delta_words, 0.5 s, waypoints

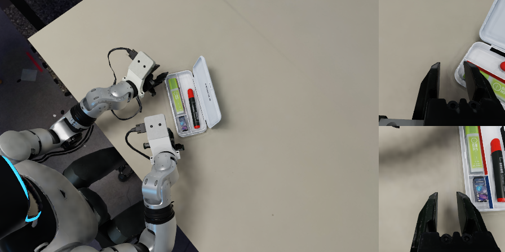R -80 799 180, -15 67 72, 98 -2 21, 24. L -90 800 366, 60 46 66, 74 1 -67, 30. Camera 857, -1 97 24, 100 1 0

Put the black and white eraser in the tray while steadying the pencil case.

R left 2 up 1 near 1 close 1 L left 2 up 9 away 5 tipaway 1 tipright 2 close 1
